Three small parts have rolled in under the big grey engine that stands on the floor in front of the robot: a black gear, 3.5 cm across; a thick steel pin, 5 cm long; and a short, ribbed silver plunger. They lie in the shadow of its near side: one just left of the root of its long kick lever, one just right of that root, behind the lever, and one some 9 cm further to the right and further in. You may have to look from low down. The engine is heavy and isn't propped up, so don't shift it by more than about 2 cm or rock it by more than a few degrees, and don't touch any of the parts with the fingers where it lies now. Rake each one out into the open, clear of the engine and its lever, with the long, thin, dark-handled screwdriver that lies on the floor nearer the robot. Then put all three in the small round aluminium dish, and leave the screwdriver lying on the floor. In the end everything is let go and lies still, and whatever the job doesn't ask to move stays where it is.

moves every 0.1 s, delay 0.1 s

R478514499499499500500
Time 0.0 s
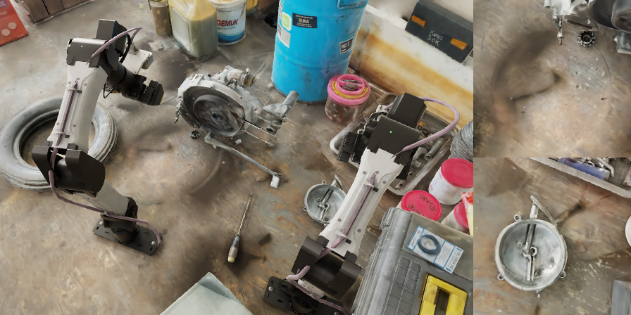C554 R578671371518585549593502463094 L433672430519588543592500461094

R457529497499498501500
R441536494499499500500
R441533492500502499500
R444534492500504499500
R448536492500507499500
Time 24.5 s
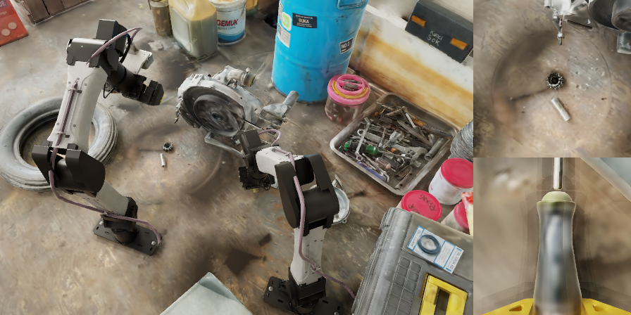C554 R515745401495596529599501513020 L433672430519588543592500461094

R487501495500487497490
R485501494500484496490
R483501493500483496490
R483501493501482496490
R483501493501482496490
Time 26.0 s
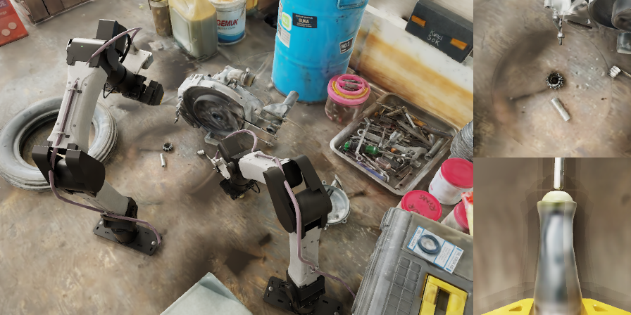C554 R500745396490596527579491561020 L433672430519588543592500461094

R474501485501490500490
R481501489500493500490
R489501493500496500490
R500495497503498503490
R506490499505499506490
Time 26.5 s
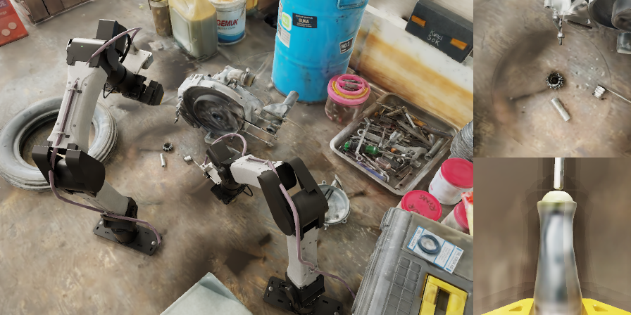C554 R494745393488596527573491567020 L433672430519588543592500461094

R512490473503505507490
R517491446499511507490
R516492430496516507490
R511494428495519508490
R508502443496517507490
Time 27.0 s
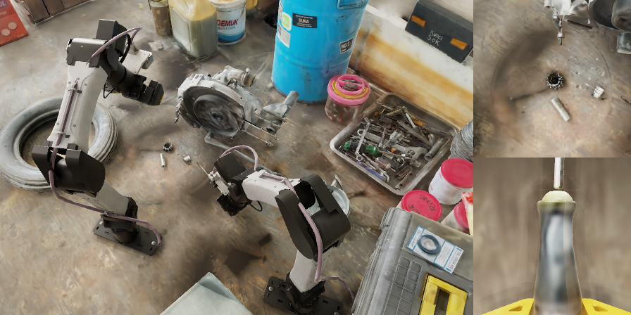C554 R498741379483594530579495561020 L433672430519588543592500461094

R508509461497515505490
R506516478498511502490
R505518486499507501490
R505514491500504500490
R507511491499503498490
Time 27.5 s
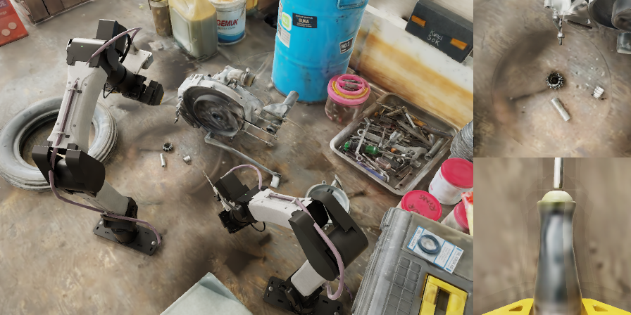C554 R498743369480593530586502551020 L433672430519588543592500461094

R507509491499502498490
R506509491499502498490
R506509491499501498490
R506509491499501498490
R505506493
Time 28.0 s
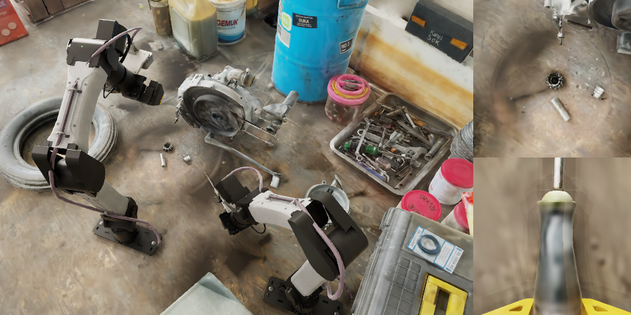C554 R499745367480594529587503550020 L433672430519588543592500461094

R503502497
hold
hold
hold
hold
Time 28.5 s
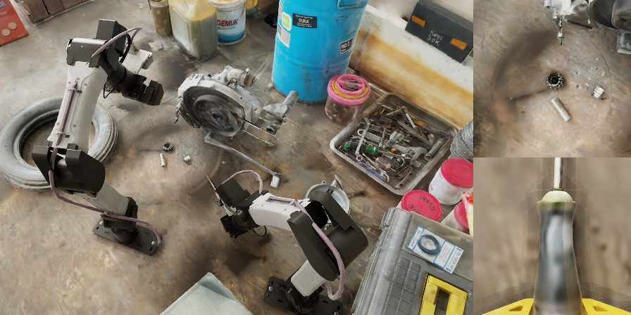C554 R500746366482594528587502549020 L433672430519588543592500461094

hold
hold
hold
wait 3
R499500500500500500527
R499500500500500500527
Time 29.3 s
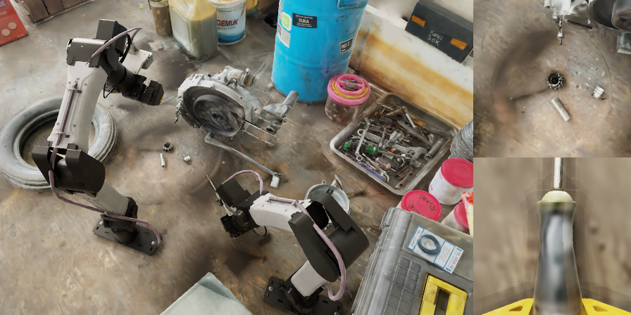C554 R500746366482594529587501549023 L433672430519588543592500461094

R499500500500500500521
hold
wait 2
R500480499 L501520497500494500491
R501460499 L502540494500488500491
R502442505502502502500 L502556488499483500487
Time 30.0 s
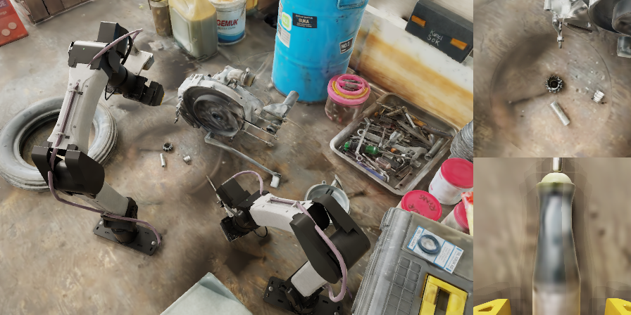C554 R502745364485595526587501550046 L434676431519588544593499462088

R501433513506504504500 L499557487499480500491
R520439514507511504500 L497556487500478501486
R537445514507517503500 L496556488500477501490
R552447516508523503500 L496557489500476501486
R556447517509525503500 L495557490501476501491
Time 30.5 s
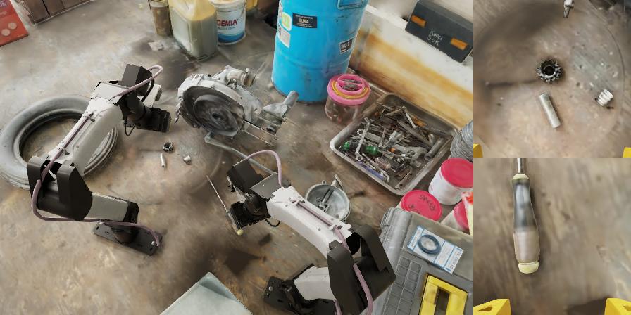C554 R511723364486594531592500539046 L437701426510588547598499481065

R559449514509525503500 L494557490501476501487
R560451510508524502500 L494556489501476501490
R561455503507521501500 L494552492502477501489
R561457499507519500500 L493550494502479501493
R560461492507516501500 L491544500500484502500
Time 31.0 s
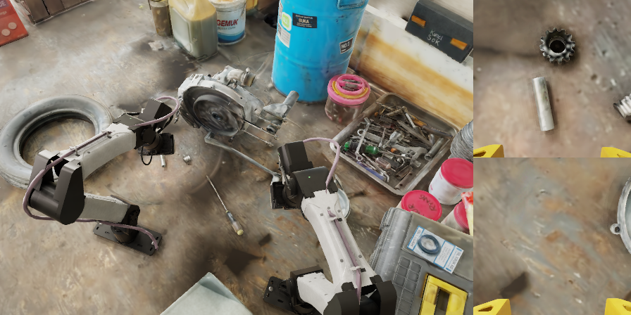C554 R537705366500591542600500501046 L438725423499587549600498506045

R559464488506514501500 L490539503499489503500
R558468481506512501500 L492523503500494503500
R557471478506510500500 L492512499500496503500
R557472475506508500500 L494504499500497502500
R556473475506505499500 L495503500501498502500
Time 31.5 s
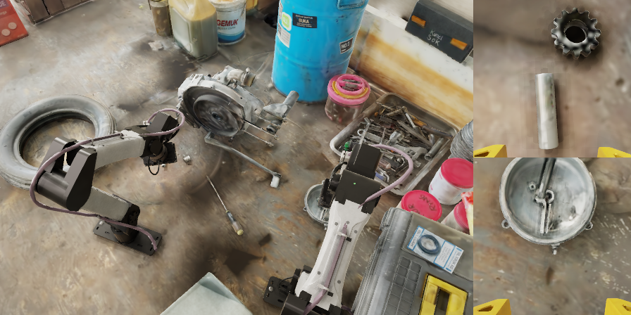C554 R566693356516588544594500466046 L437736423494588548599498516043

R557473477507504499500 L495503500
R558476478506503499500 L495503500
R537482490506498499500 L496502499
R515487501505493499500 L497501500
R500491507505492499500 L498501500
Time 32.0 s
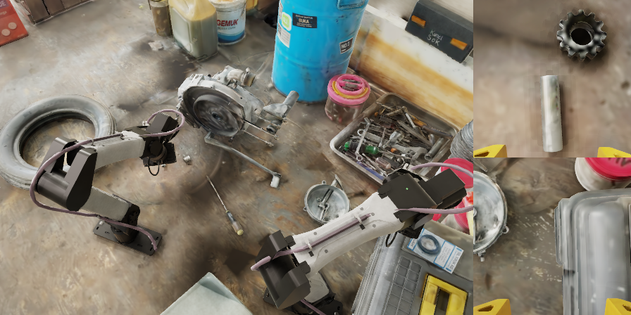C554 R589687343525587543585501448046 L436736423493587548599499517043

R499490507505494499500
R500492505504496500500
R500492505504497500500
R500495504503498501500
R500498502
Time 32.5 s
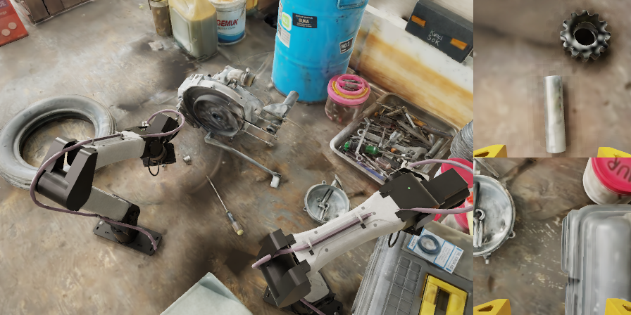C554 R589685345523585547589501454046 L436736423492587548599500517043

hold
hold
hold
hold
hold
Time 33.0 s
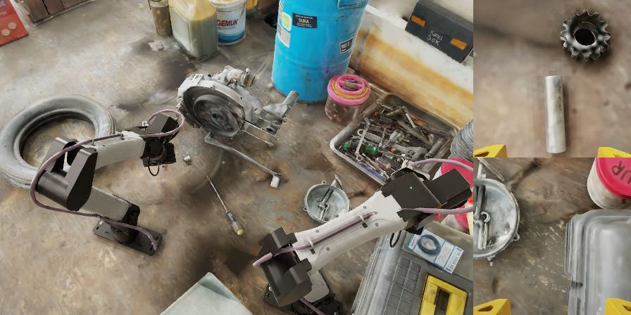C554 R589684346522584549589503455046 L436736423492587548599500517043

L499512505
L498523509
L497528506
L497526503496502501500
L500519503498503501500
L501515502498503500500
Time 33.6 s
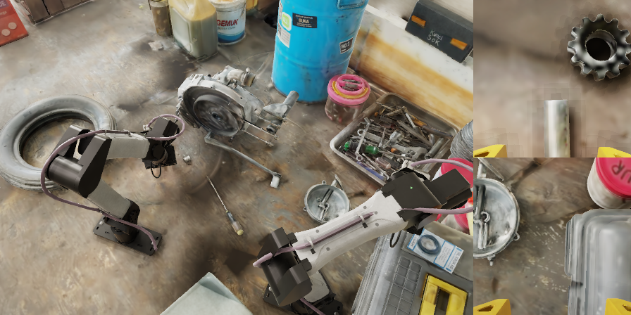C554 R589684346522584549589503455046 L434745427491586549598499520043

L502509499498503500500
L502505498498502500500
L502500499498502499460
L502498500498502499460
L502498500498503499482
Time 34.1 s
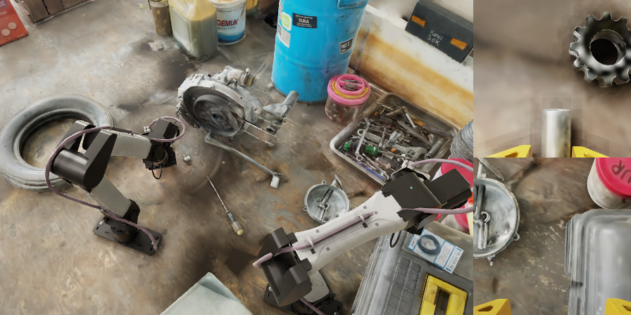C554 R589684346522584549589503455046 L434747428490586549598500520016

L503498500499503500488
L503498500499502500488
L503498500499502499488
L503498500
L503498499
L502477496
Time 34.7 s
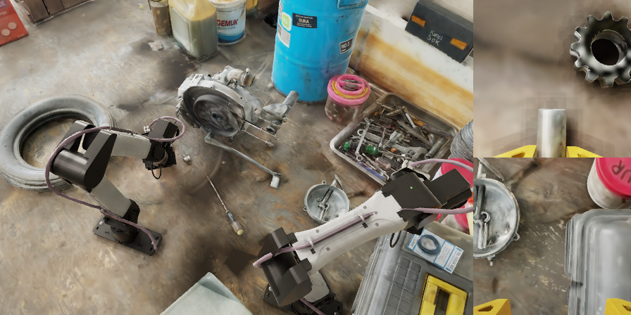C554 R589684346522584549589503455046 L434747428491587549598500519013

L501457494
L517447495503505497490
L535445501509509496490
L557459492508514496490
L568470484507515496490
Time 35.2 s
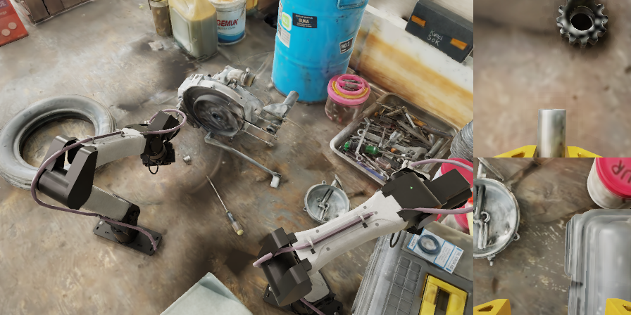C554 R589684346522584549589503455046 L439735421493589544600503509013

L575475480506515496490
L575478480506513497490
L575480479505513497490
L575481478505513497490
L576481477505514496490
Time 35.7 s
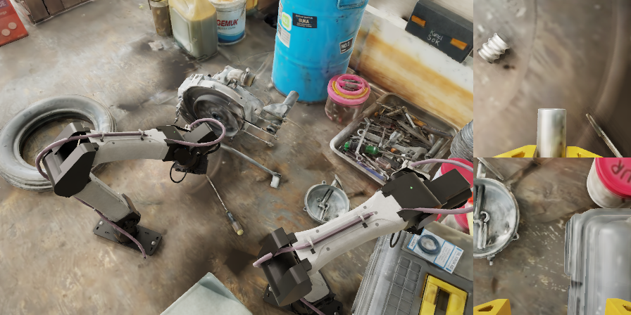C554 R589684346522584549589503455046 L470728409508589545598501479013

L578481476505514496490
L578484477504515497490
L579486477504515497490
L579491478504516497490
L580494479504516498490
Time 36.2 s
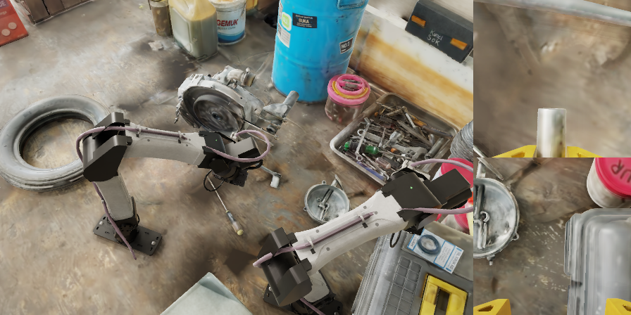C554 R589684346522584549589503455046 L499725399520588543591500458013

L581498481503517498490
L583500481503518498490
L583503480502519498490
L584505478502520499490
L583507477501520499490
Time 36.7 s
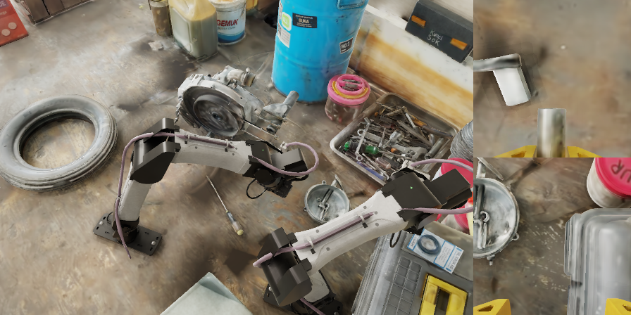C554 R589684346522584549589503455046 L535726391532586539578500437013

L581508477501520499490
L563512485501515498490
L545515493501510498490
L524510497501506499490
L513504498501504499490
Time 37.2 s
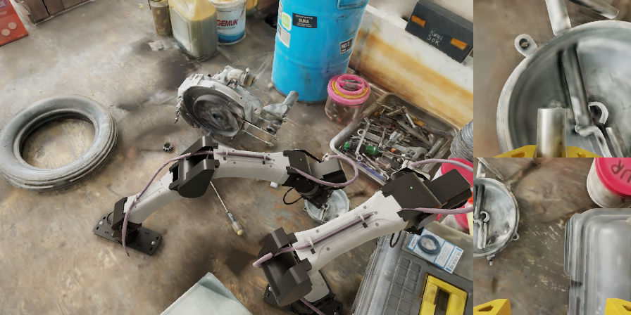C554 R589684346522584549589503455046 L561732387538586533565500424013

L508498497
L508496496
L508496496
L508496496
L505499498
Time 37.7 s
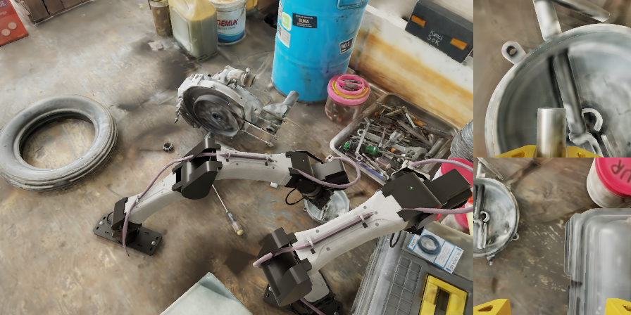C554 R589684346522584549589503455046 L562733387539586533563501422013

L503501498
L502503498
L502502498
L501500498
L502498498
